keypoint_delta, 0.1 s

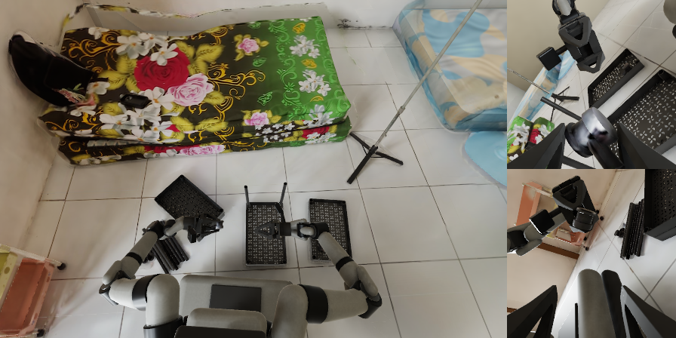R 41 1100 322, -99 14 1, 13 90 41, 54. L -129 1099 341, 99 11 -3, -10 74 -66, 43. Camera 1379, 2 87 49, 100 -2 0

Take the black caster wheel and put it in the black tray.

R461512495506464513492477509 L547511498507439523495503465
